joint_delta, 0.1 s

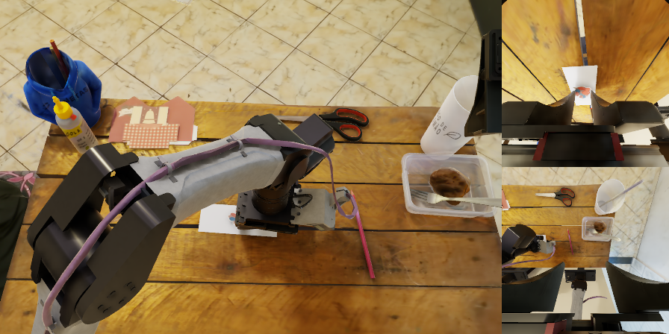R joints -12 86 110 -87 -6 -10, 273 -308 308, 47 1 -88, -1 -100 -1, 87. L joints -48 123 91 -59 0 50, 272 -5 18, -1 0 -100, -99 13 1, 33. Camera 12 0 698, 47 -2 -88, -1 -100 1

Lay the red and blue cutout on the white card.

L500498491504495499493
